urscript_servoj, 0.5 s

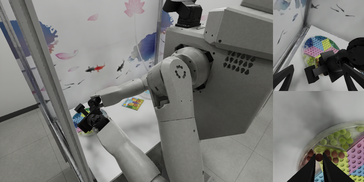R joints -50 11 85 58 30 -29 70, 461 340 50, 3 14 -99, 77 63 11, 13. L joints -42 22 25 -135 59 31 -17, 386 403 230, 89 4 -46, 21 -92 34, 89. Camera -262 582 830, 63 -54 -56, -65 -76 0
servoj([-0.8797, 0.1947, 1.4773, 1.0178, 0.5205, -0.5126, 1.2212]) # right
rq_move(219) # right
servoj([-0.7373, 0.3766, 0.4309, -2.3579, 1.0358, 0.5484, -0.2944]) # left
rq_move(3) # left

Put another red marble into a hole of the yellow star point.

servoj([-0.8723, 0.1991, 1.4782, 1.0011, 0.5194, -0.5028, 1.2088]) # right
rq_move(228) # right
servoj([-0.7368, 0.3755, 0.4334, -2.3583, 1.0332, 0.5461, -0.2973]) # left
rq_move(1) # left
